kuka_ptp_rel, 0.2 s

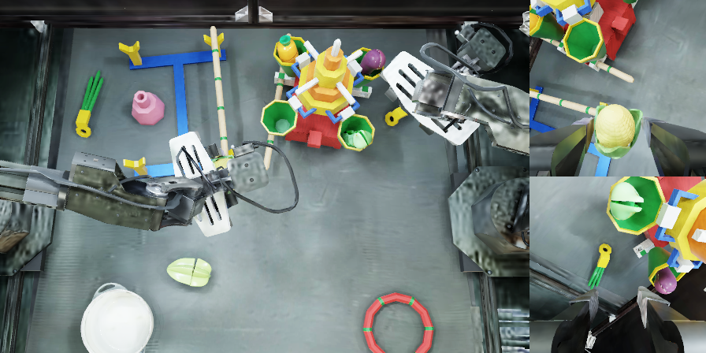R joints -22 -23 33 -21 75 118, 162 -252 193, 38 -5 -92, 65 73 23, 37. L joints -6 4 17 36 54 -40, 59 40 154, 44 -35 -83, -88 -34 -32, 44. Camera -151 -21 908, 26 0 -97, 0 -100 0

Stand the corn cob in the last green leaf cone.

R: PTP_REL {A1 -8.33, A2 -2.38, A3 1.76, A4 5.57, A5 -2.28, A6 -6.01}
R: GRIP(36.3)
L: PTP_REL {A1 0.39, A2 0.99, A3 -2.19, A4 3.43, A5 -0.57, A6 -4.71}
L: GRIP(0.0)
